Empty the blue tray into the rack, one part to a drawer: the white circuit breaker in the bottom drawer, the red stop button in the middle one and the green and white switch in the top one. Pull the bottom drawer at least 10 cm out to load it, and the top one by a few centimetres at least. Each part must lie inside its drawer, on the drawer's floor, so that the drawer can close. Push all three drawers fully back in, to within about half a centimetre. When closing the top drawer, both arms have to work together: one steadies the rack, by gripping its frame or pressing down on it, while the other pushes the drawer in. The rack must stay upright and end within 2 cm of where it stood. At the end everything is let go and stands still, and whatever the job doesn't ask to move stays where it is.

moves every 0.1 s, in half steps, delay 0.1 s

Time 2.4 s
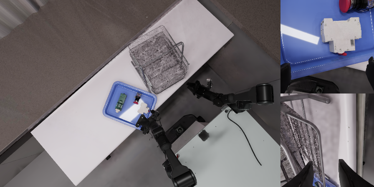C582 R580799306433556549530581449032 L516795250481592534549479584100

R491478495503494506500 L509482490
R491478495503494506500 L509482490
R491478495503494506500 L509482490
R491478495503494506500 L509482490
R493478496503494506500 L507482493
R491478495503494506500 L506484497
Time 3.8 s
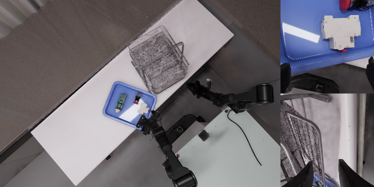C582 R580799306432556548530581449032 L517794249482593533549480585100

R494480497503496506500 L501496499
R494480497503496506500 L501496499
R494480497503496506500
R494480497503496506500
R494480497503496506500
R494480497503496506500
R496482499
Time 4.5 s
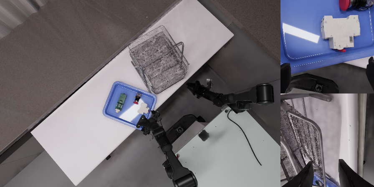C582 R579798306432555548530581449032 L517793249482593533548479585100

R496488499
R499494499
hold
hold
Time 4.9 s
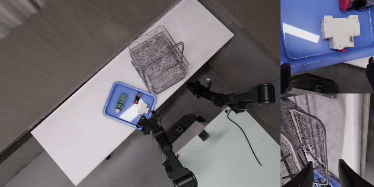C582 R579797306430554548529582450032 L517793249482593533548479585100

R481506518501500499500 L491514519493498502500
R461516534 L482528535487494505500
R444528552501500496500 L466554567476490511500
R440536557497500494500 L453572587467486519500
R454534547 L454578577471486520500
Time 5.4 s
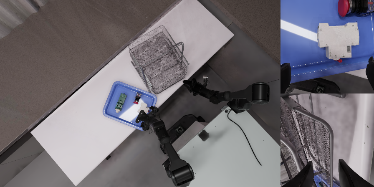C582 R572798311431553549529583452032 L514798257478594525546487588100

R472530537 L460574553477488519500
R487520520 L471560523485494513500
R495510512 L478546507490496508500
R497502506499502501468 L483526498496500504500
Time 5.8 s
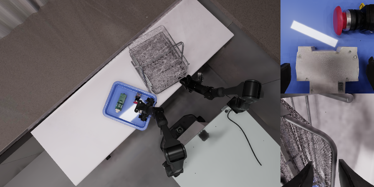C582 R567803316431555548531581451032 L509812267470595512541501591100

R502500504499502501468 L487512499
R499494507500504503483 L489500498499502504460
R498486509502504504491 L491498495499500504460
R496486507502502504491 L491496492497500506460
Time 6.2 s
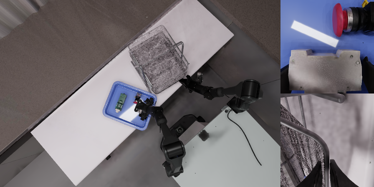C582 R568805316432557547533580450010 L509815268470594512541501591080

R496486507502502504491 L491496492497500503460
R498486509 L491496492497502503460
R498486509 L491496492496502504460
R508490488 L493496493
